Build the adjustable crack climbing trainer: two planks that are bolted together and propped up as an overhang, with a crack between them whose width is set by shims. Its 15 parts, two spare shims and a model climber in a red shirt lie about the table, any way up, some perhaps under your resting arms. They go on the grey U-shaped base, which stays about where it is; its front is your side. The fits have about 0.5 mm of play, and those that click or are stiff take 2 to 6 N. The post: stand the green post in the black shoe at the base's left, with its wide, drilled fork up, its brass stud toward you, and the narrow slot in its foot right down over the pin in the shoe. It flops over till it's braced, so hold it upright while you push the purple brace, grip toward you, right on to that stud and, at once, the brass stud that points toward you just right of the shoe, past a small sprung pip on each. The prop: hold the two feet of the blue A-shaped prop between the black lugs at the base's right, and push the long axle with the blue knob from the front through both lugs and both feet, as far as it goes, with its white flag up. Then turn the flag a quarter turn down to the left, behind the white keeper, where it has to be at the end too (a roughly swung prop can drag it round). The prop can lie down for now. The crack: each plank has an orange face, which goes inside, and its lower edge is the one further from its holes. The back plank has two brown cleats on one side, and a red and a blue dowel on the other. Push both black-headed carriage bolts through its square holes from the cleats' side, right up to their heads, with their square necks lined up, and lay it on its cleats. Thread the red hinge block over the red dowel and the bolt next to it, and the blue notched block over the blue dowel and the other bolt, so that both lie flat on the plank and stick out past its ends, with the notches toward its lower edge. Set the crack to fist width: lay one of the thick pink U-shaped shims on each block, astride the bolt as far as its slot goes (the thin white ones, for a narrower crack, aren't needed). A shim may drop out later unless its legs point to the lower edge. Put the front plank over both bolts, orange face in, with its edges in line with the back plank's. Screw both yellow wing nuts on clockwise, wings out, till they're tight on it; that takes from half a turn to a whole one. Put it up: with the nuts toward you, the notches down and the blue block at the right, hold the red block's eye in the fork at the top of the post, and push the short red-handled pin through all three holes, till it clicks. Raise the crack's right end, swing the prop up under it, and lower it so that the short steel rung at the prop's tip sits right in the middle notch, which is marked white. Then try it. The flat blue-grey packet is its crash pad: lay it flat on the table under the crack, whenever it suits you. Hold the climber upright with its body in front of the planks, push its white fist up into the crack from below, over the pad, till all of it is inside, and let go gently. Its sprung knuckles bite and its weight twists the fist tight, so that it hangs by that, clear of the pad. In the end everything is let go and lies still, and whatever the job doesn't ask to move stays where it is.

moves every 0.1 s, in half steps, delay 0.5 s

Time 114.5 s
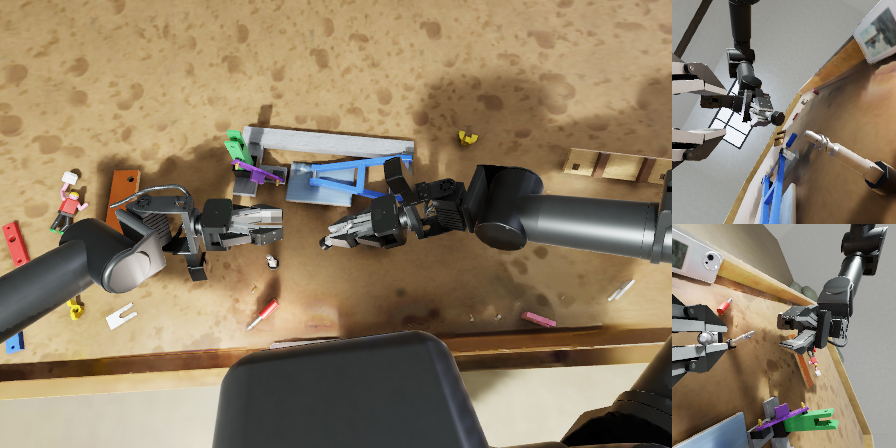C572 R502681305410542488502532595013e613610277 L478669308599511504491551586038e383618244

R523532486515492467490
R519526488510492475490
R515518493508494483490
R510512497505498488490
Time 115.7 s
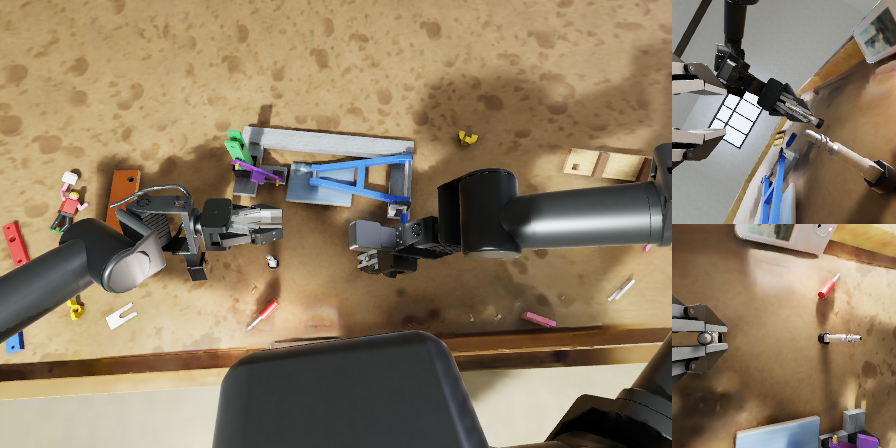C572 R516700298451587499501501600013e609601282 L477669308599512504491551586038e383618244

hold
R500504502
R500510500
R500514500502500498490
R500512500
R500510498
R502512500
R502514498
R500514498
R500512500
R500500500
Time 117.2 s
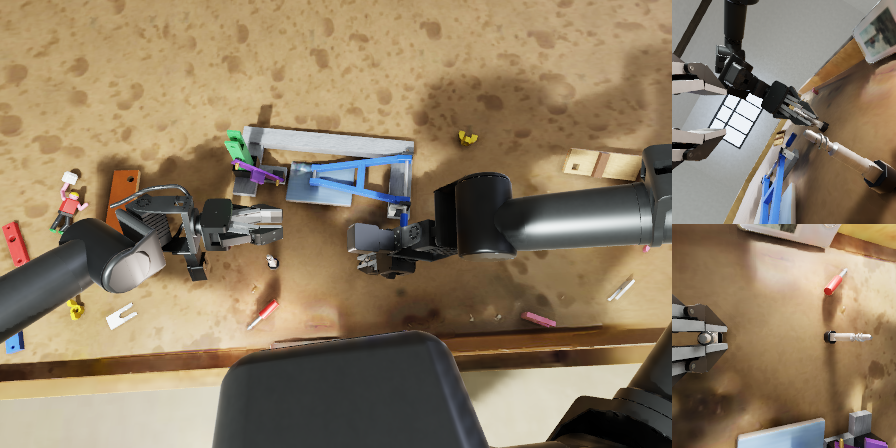C572 R516704298451587501501500600013e608602283 L477669308599512504491551586038e383618244

hold
R500500502500500500520
R500500500500500500520
R500500500500500500516
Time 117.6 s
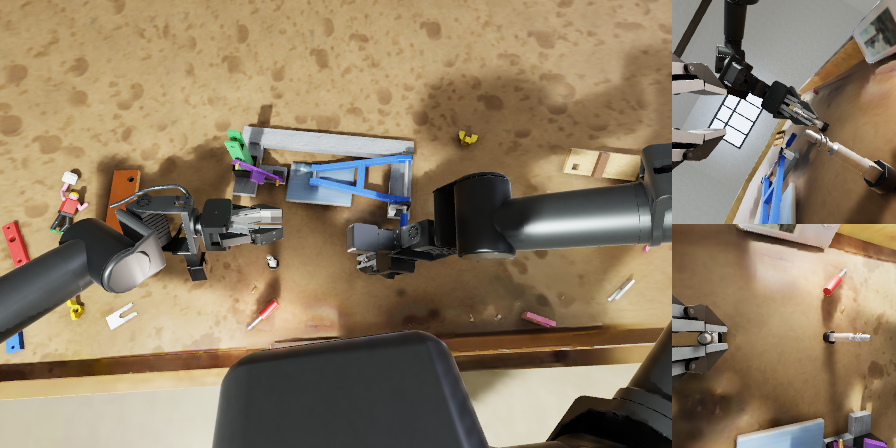C572 R516704298452587500501500600013e608602283 L477669308599512504491551586038e383618244

R500500500500500500505
hold
hold
hold
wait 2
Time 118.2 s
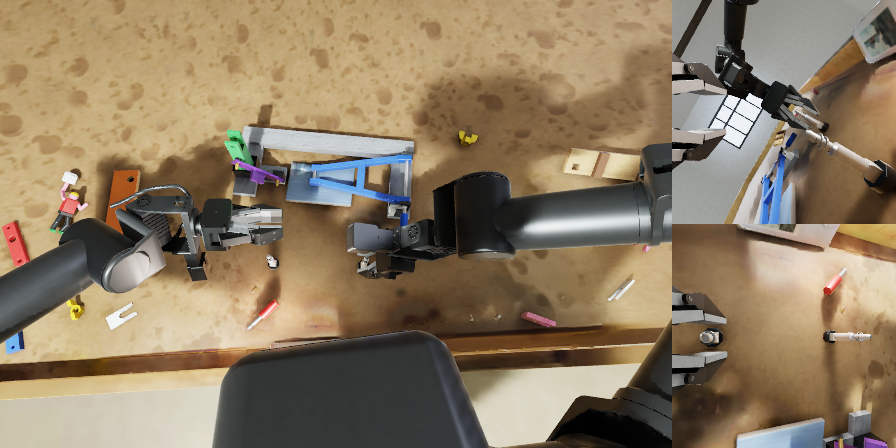C572 R516704298452588501501500600031e608602283 L477669308599512504491551586038e383618244

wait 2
R504488498
R508474499
R512456501
R516446503
R522434506
R527428508
R543444516504502496500
R558462523505504494500
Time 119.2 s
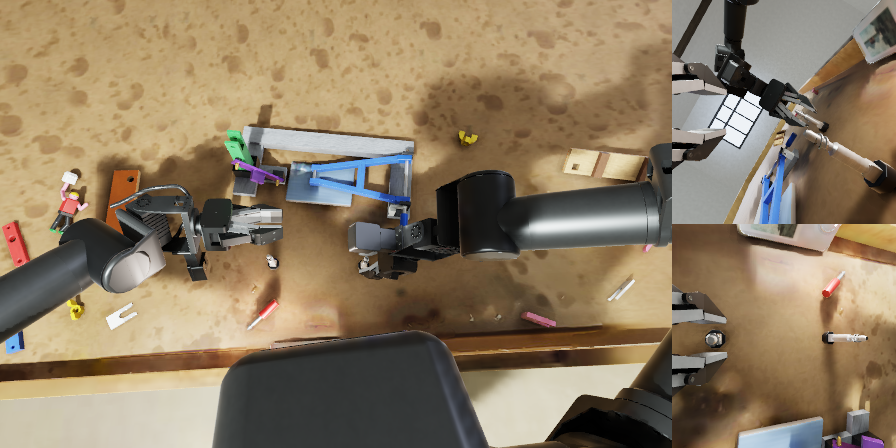C572 R517701297452588500501500600032e610600282 L477669308599512504491551586038e383618244

R566476524503504492500
R568482526503504490500
R562484523503502492540
R560486523503504492540
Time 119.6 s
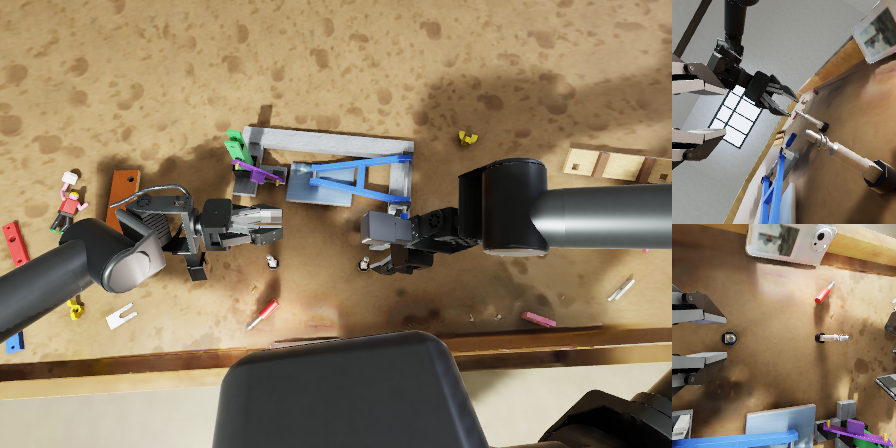C572 R524688299453588501501500600032e617594275 L477669308599512504491551586038e383618244

R560490521503504492536
R560490521505504492517
R558494521503504492507
R553494519503504492500
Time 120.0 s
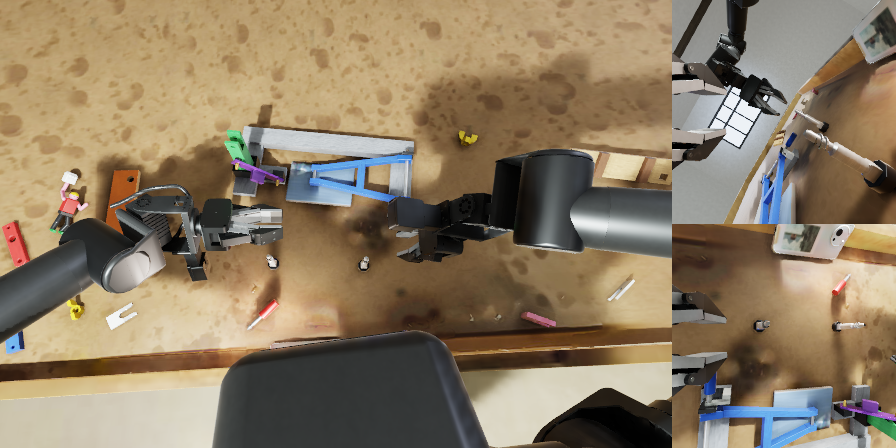C572 R537684303459591503502498600043e623591267 L477669308599512504491551586038e383618244

R550496520503504492500
R549496518501502494500
R551498518503504494500
R550500520503504492500
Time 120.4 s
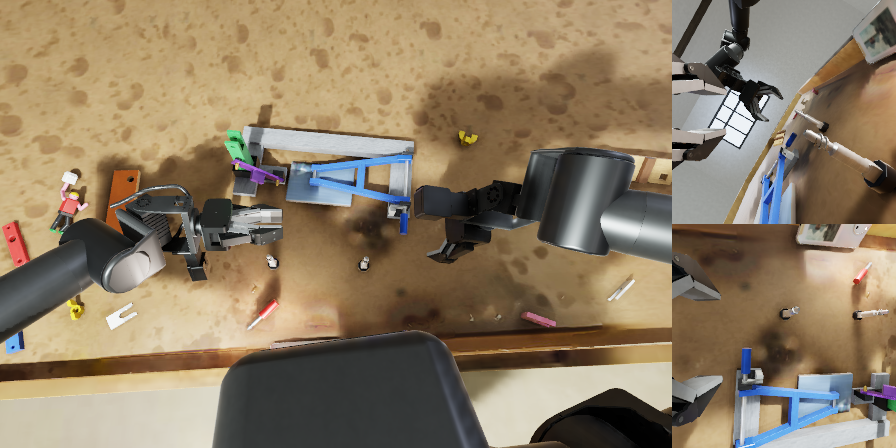C572 R548682307464593506504496600079e627591261 L477669308599512504491551586038e383618244

R553502519501504492500
R554502523503504492500
R552502521503504492500
R551502518503504492500
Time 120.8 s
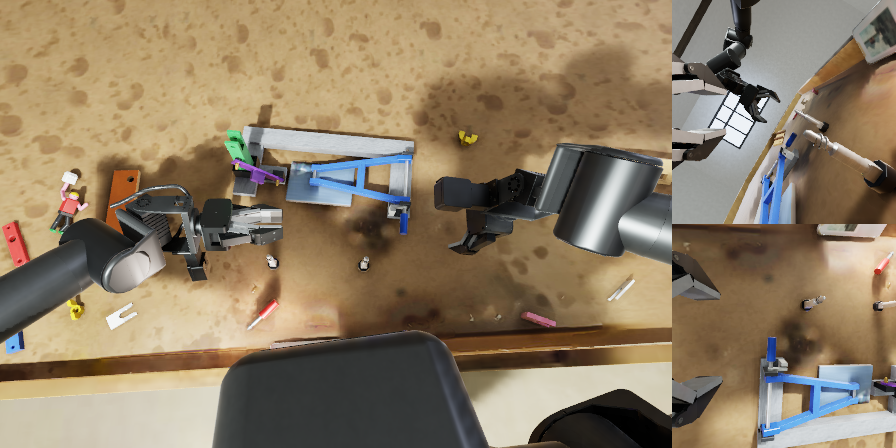C572 R558681311469595508505494600079e630592256 L477669308599512504491551586038e383618244

R547504518503502494500
R547506518501502494500
R549508518501504492500
R549508518503504492500
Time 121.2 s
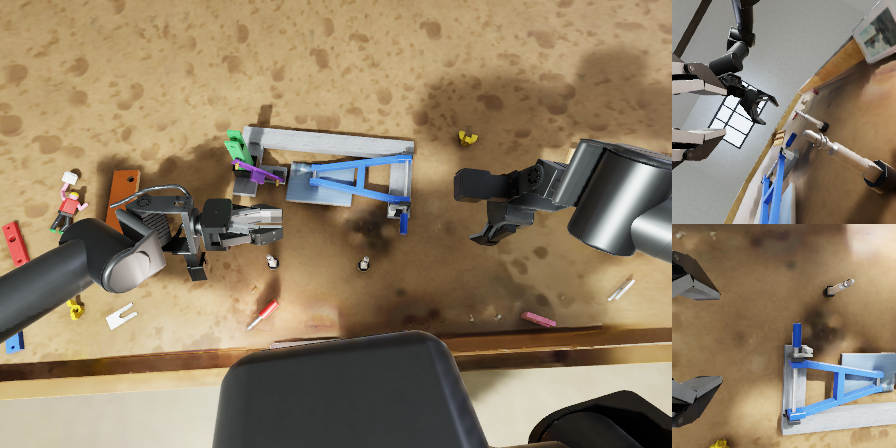C572 R569681316476596510507491599079e631593252 L477669308599512504491551586038e383618244

R549508518503504492500
R553508519503504492500
R553510519501502492500
R551512518501504492500
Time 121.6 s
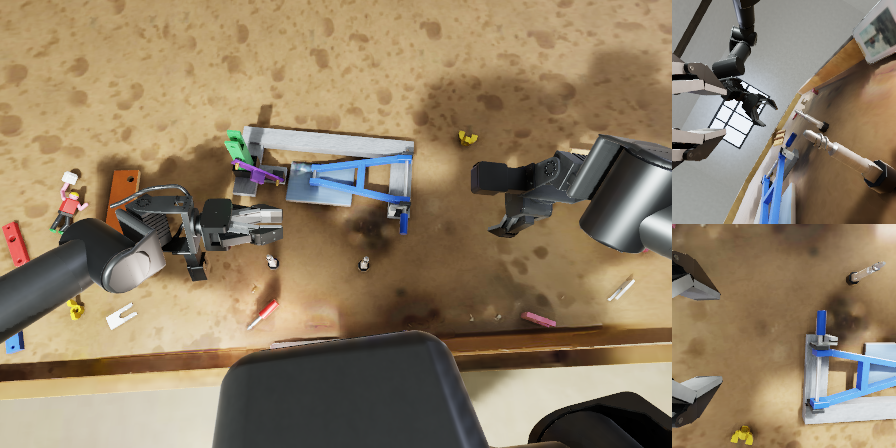C572 R579682320481597512508489599079e632594250 L477669308599512504491551586038e383618244

R549512518501504492500
R547512516501502492500
R547514516501502492500
R545514516501502492500
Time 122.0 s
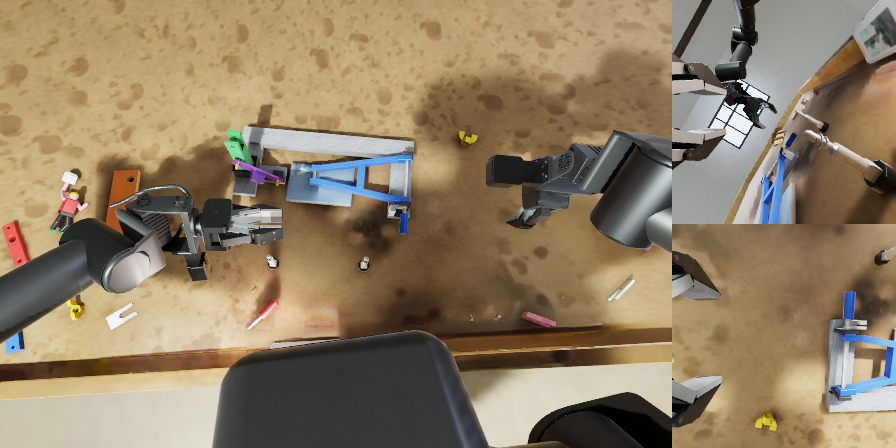C572 R589683325487598515509486599079e633595249 L477669308599512504491551586038e383618244

R558516523503502490500
R574518530503504486500
R587522534503506484500
R593524538506504482500
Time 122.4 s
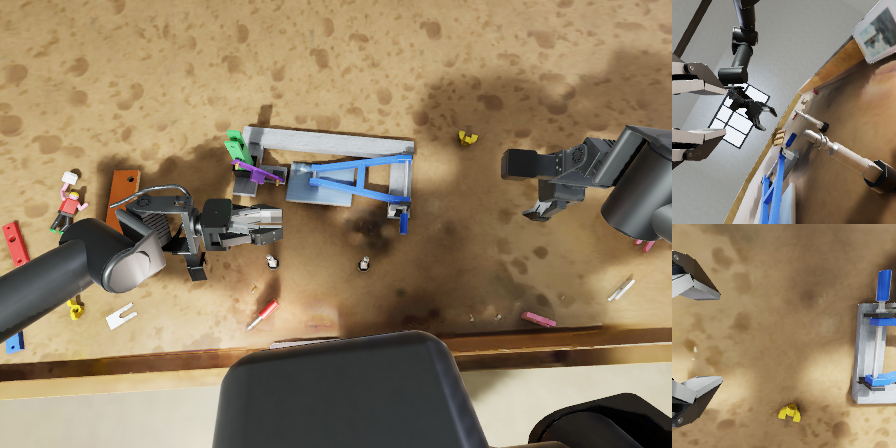C572 R599685329494598517510484598079e633595249 L477669308599512504491551586038e383618244

R580522529503504486500
R562518521501504490500e488490525
R552514521501502490500e488490525
R554510521503502488500
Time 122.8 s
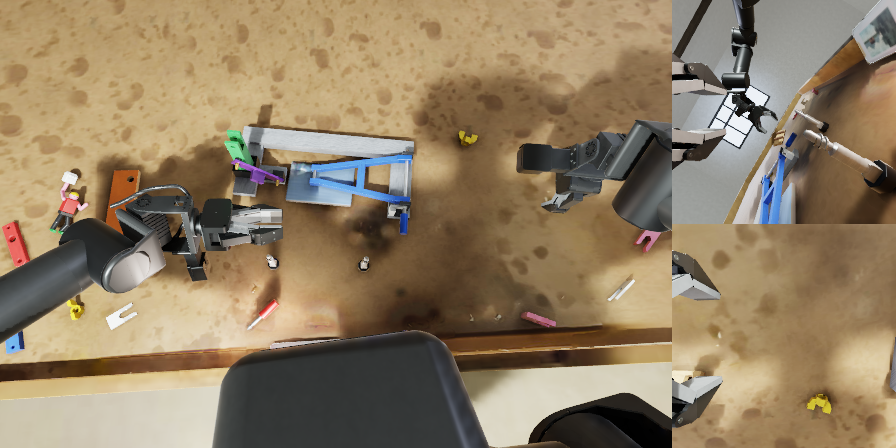C572 R612688335502598519511481597079e632595251 L477669308599512504491551586038e383618244

R550510520503502490500
R549514516501502492500
R547510516503502492500
R547510516503502492500
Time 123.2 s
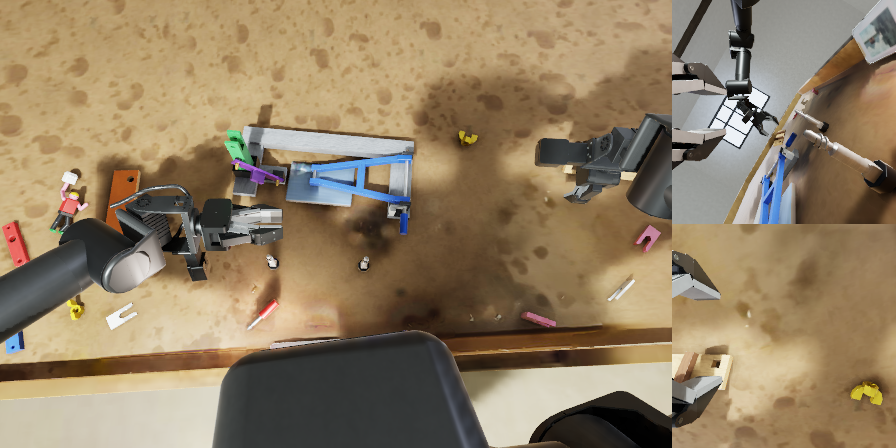C572 R627692341511597522512477597079e630594256 L477669308599512504491551586038e383618244

R547510516501502492500
R549508518501502490500
R552508521503502490500
R556508523503504490500
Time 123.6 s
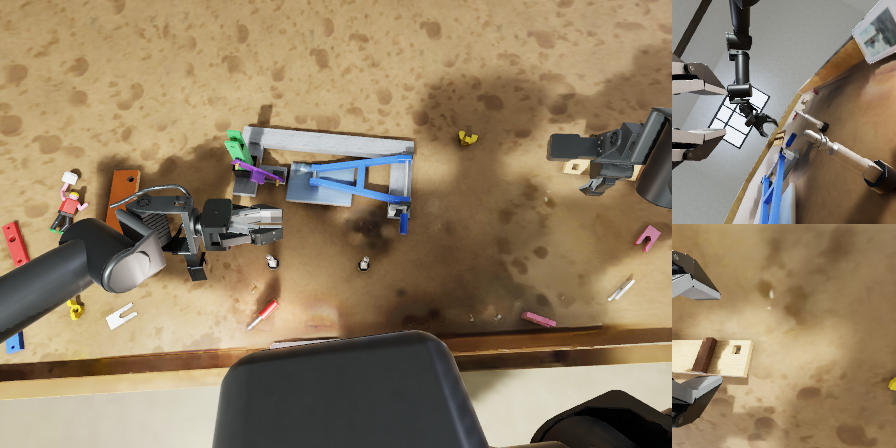C572 R638694346519595524512473596079e627594261 L477669308599512504491551586038e383618244

R549506516501504492500
R535506513501500494500
R518504506
R504502500
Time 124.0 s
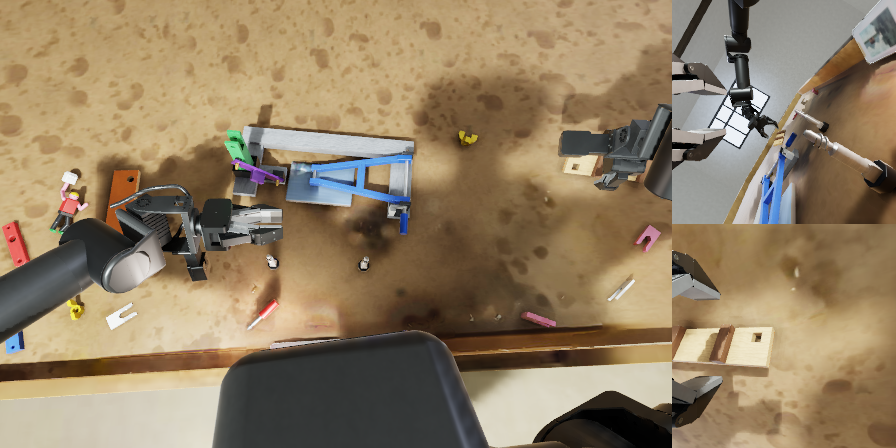C572 R647695350524594526512471595079e625595264 L477669308599512504491551586038e383618244

hold
hold
R500516504500502500500
R501530506
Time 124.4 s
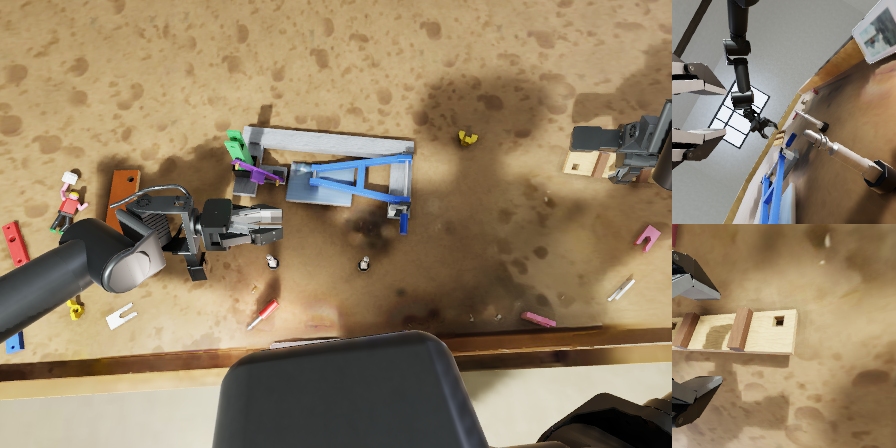C572 R656696353529592526512469594079e622598269 L477669308599512504491551586038e383618244

R501542506500502498500
R504548504
R504542504
R506536501
R506528501
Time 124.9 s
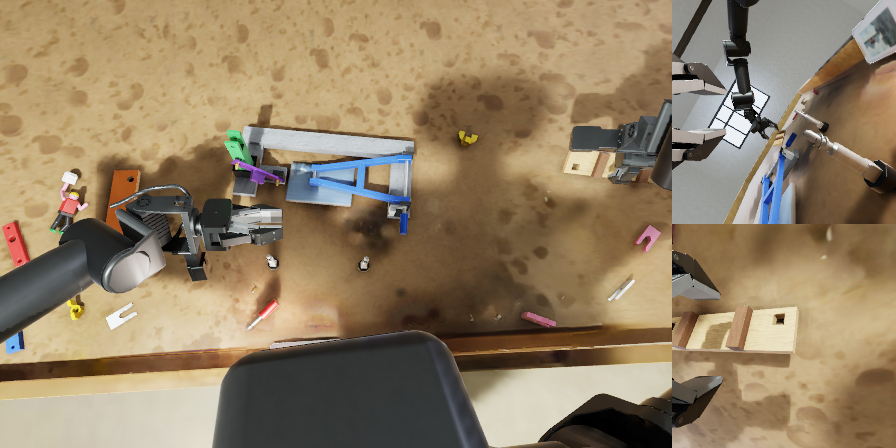C572 R656698354529592527512469594079e621599270 L477669308599512504491551586038e383618244

R504526500
R504516502
R502506500
R500500500502500500461
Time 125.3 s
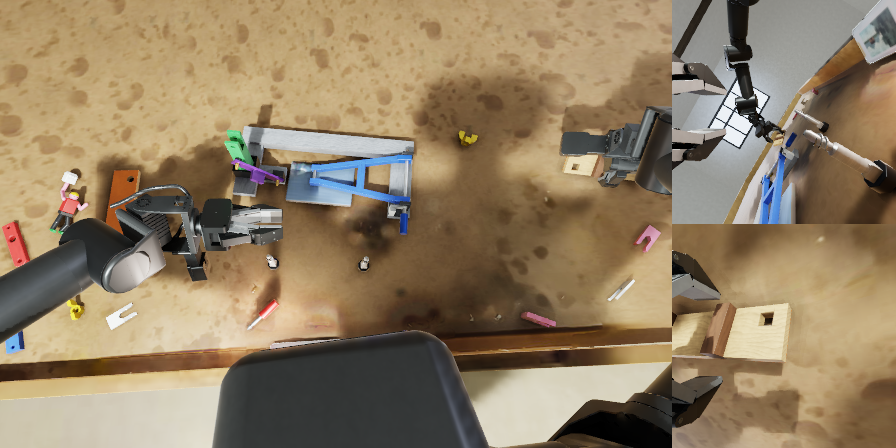C572 R657705355530592527513468594079e617605274 L477669308599512504491551586038e383618244

R500500500502500500461
R500500500
R500500500500500500509
R498498500500500500509
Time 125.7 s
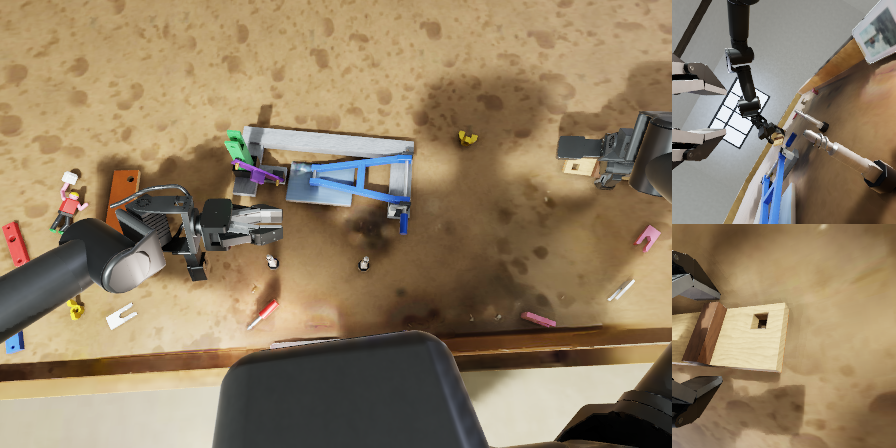C572 R657709356530592526513469594079e614609276 L477669308599512504491551586038e383618244

R498498500500500500507
hold
R504500498500500500511
R504500498500500500511
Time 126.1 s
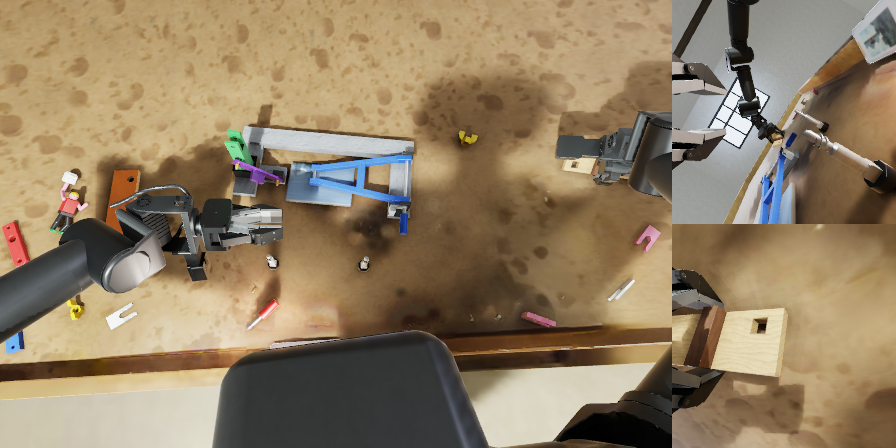C572 R657709356530591527513468594061e615608276 L477669308599512504491551586038e383618244

R504500498500500500508
hold
hold
hold
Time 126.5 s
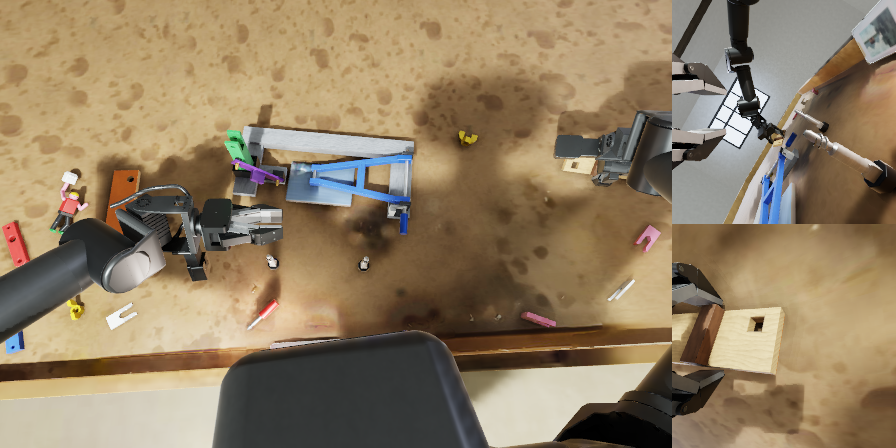C572 R656709356530591527513468594071e615608276 L477669308599512504491551586038e383618244

hold
R503486494
R503472490498502500500
R501448488498500500500
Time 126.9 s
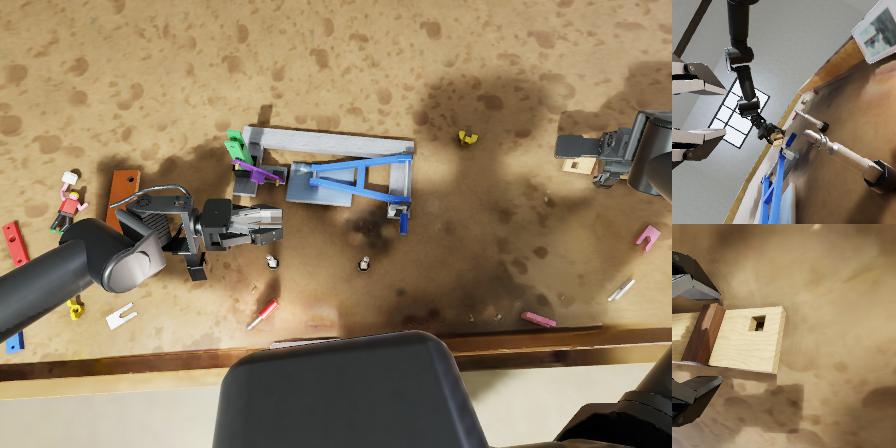C572 R656709356530591527513468594079e615607276 L477669308599512504491551586038e383618244

R497434490
R497442494500498502500
R494458497
R496480500
R500492500
hold
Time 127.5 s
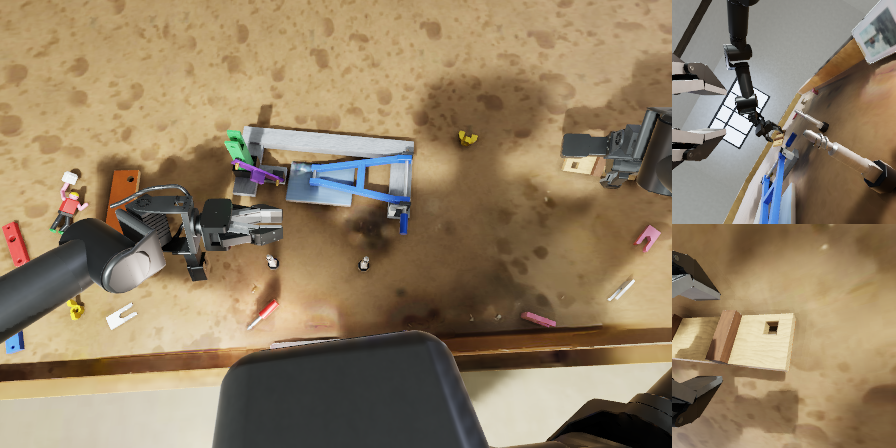C572 R657702354531592526512469594079e619602273 L477669308599512504491551586038e383618244

hold
hold
hold
R498494498504498502486
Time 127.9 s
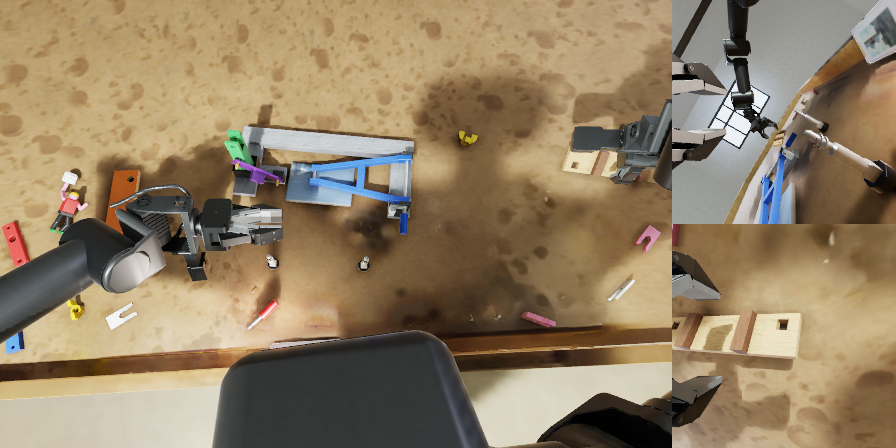C572 R656696353530592526511469595079e622597269 L477669308599512504491551586038e383618244

R496488498510498505486
R496486498516498505491
R496484496518498506500
R495488494516498505500
R494490495516498505500
R494496495517496508500
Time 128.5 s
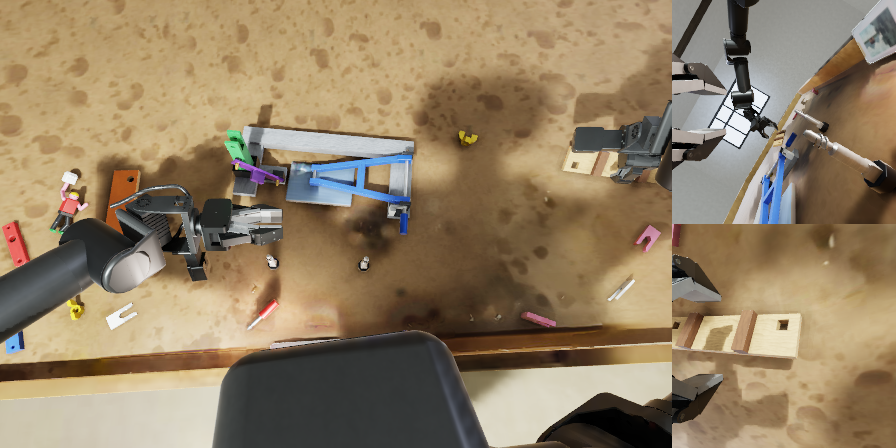C572 R656695353529592528511468594071e623597267 L477669308599512504491551586038e383618244

R497498494517496508500
R495502492515498507500
R492504495515496507500
R492510495517496508500
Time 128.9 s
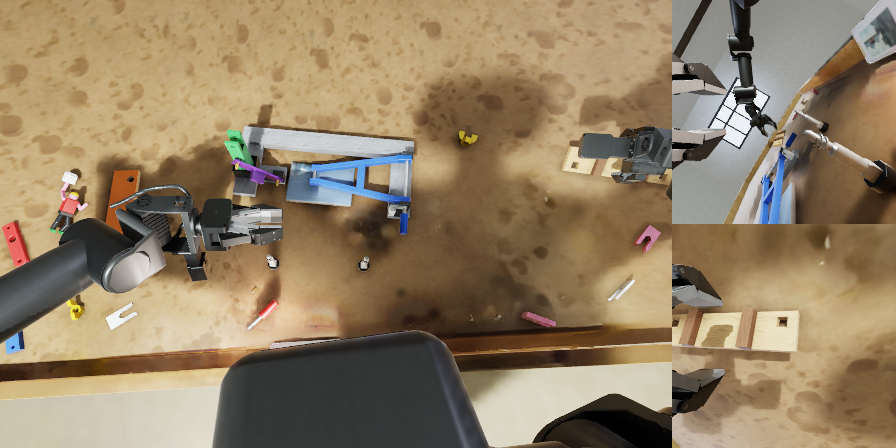C572 R655692352525589539511458590066e628596259 L477669308599512504491551586038e383618244

R495514492515498507500
R495520490513498507500
R497522492516496505500
R499524490512496505500
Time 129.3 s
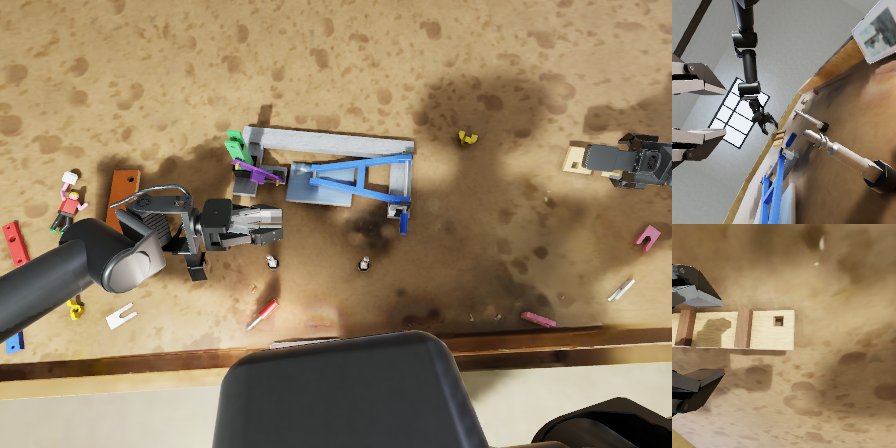C572 R654692350519585550510448585066e631598252 L477669308599512504491551586038e383618244

R501524490508498505500
R503514494
R500508498
hold
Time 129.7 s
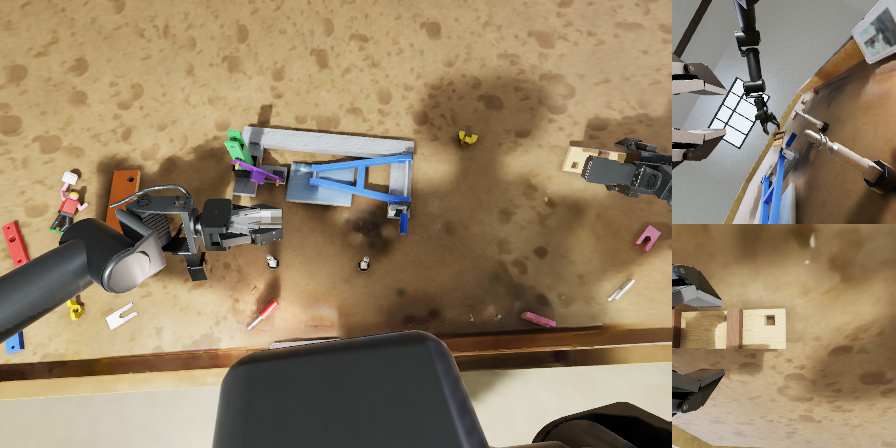C572 R652695350513577562511437577066e633600248 L477669308599512504491551586038e383618244

hold
hold
hold
hold
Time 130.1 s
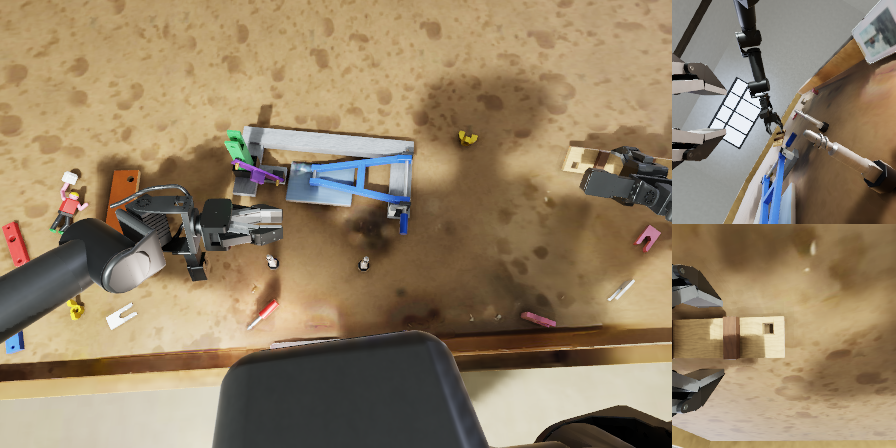C572 R653698348511575565512434575066e633601248 L477669308599512504491551586038e383618244

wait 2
R501510508
R502520518502500498500
R502524518
R503526514
R503522512
R503518510
R503514510
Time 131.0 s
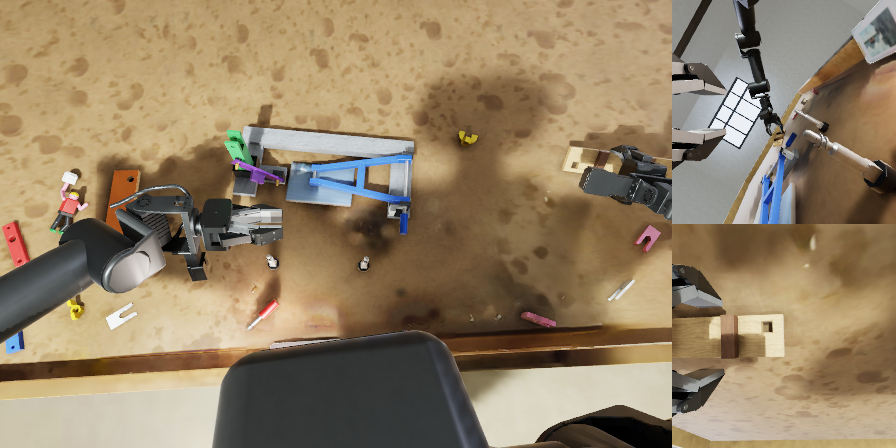C572 R653700351511574566512433573066e631601252 L477669308599512504491551586038e383618244

R503514512
R499508508
hold
R500498500502502500475
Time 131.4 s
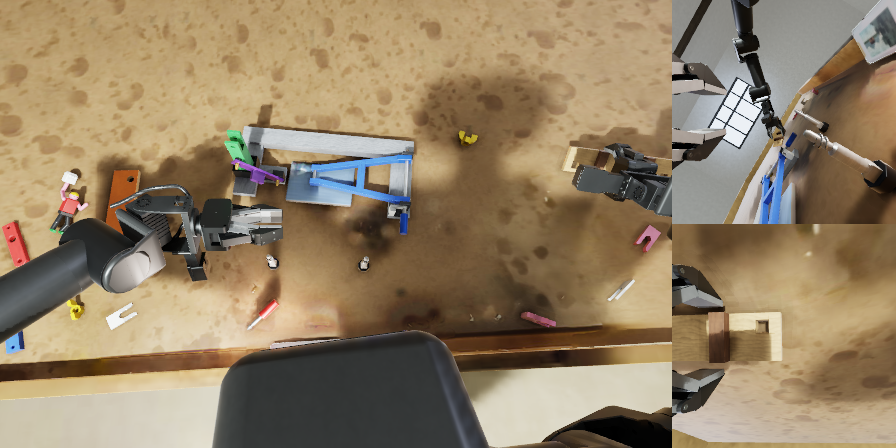C572 R653704354511575565511434574066e628603258 L477669308599512504491551586038e383618244

R500498500502502500475
R500498500500500500483
R502500498500500500486
R502500500500500500486
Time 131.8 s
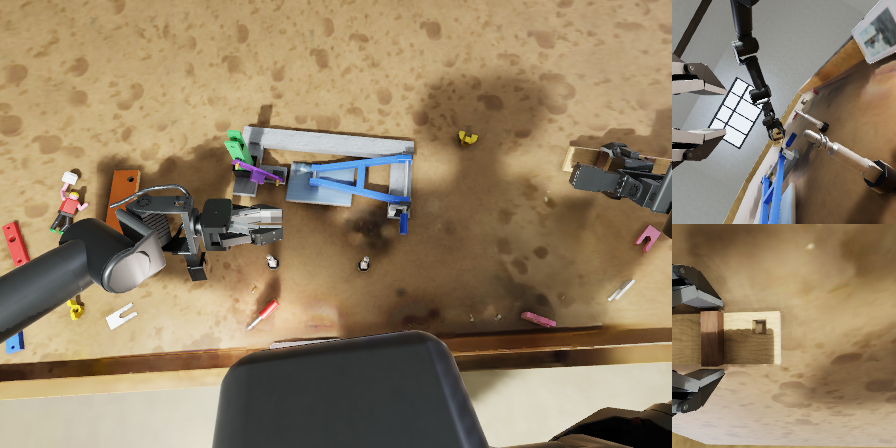C572 R653706355511575565511434574066e627604261 L477669308599512504491551586038e383618244

R502500500500500500486
hold
hold
hold
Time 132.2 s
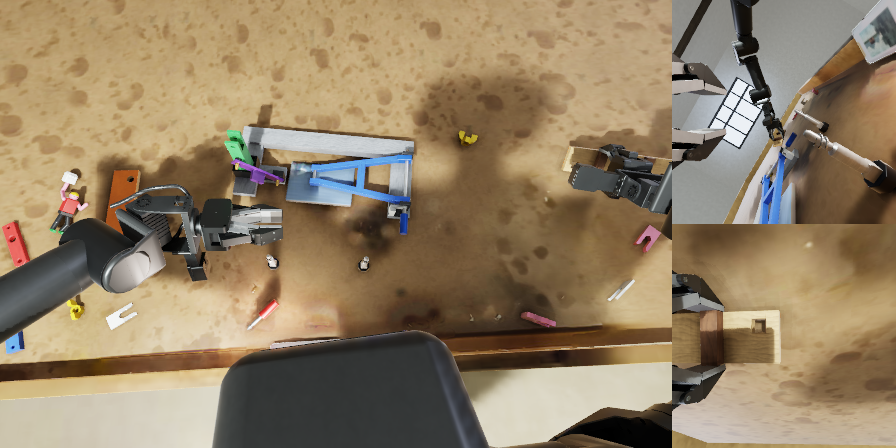C572 R653706355512574566511433573056e627604261 L477669308599512504491551586038e383618244

hold
L506498501498496498500
L510496501494494495500
L524490502485488491540
L534488505477484488540
L546484502470482481530
L554480503466478475511
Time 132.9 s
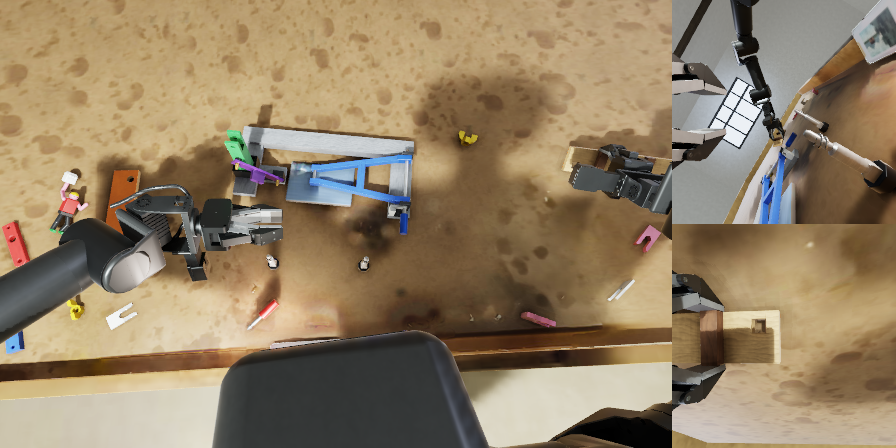C572 R653706355511574566511433573056e627605261 L478669308599511504490551585038e383618244

L556482501466482475500
L552484501468484475500
L542486502476486478500
L534490499481490482500
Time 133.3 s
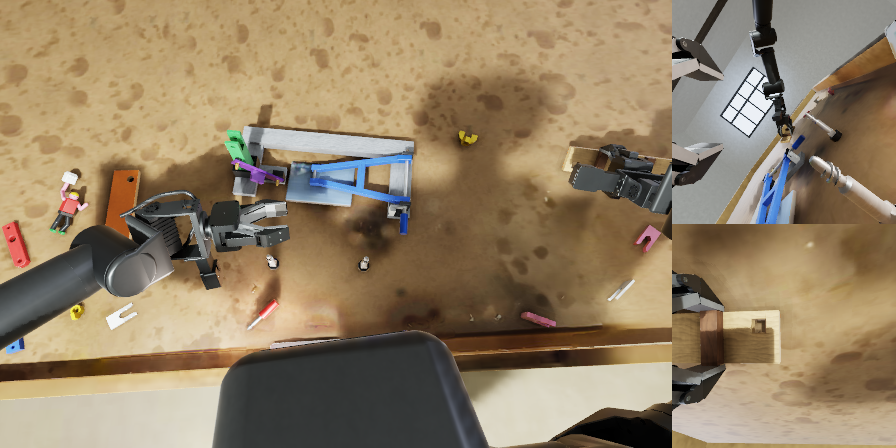C572 R653706355511574566511433573056e627605261 L483667310599505514486563577072e384619244

L524494502487494487500
L516496501491496491500
L508498501496498496500
hold
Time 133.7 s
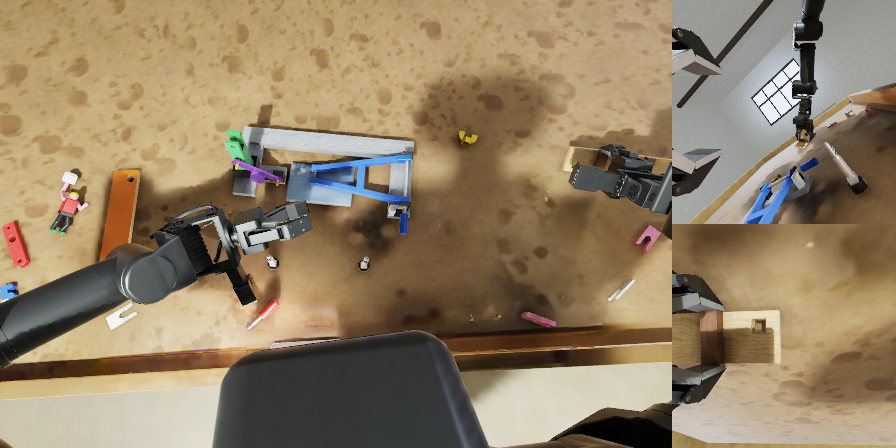C572 R653706355511574566511433573056e627605261 L494662311595491529491582556079e386624244

R500486500
R498472500
R486466497502496502490
R474470494504490504490
